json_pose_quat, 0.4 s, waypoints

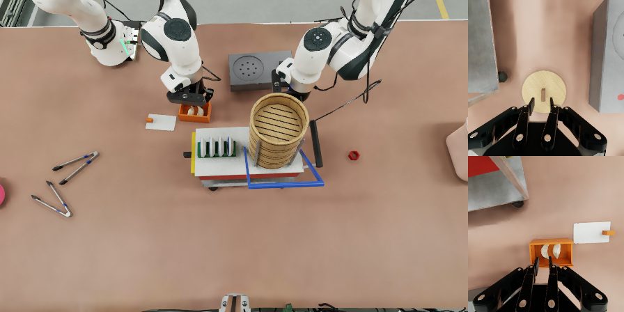R 296 -129 83, 0 0 -100, -12 -99 0, 27. L 324 229 71, 0 0 -100, -100 -2 0, 40. Camera 829 27 933, -35 -2 -94, 0 100 -2
{"right": {"position": [0.296, -0.129, 0.083], "rotation": [0.002, 0.998, -0.059, -0.001], "gripper": 0.027}, "left": {"position": [0.324, 0.229, 0.071], "rotation": [0.001, -0.714, 0.700, 0.000], "gripper": 0.040}}

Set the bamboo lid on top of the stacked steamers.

{"left": {"position": [0.323, 0.226, 0.040], "rotation": [-0.003, -0.716, 0.698, 0.002]}}
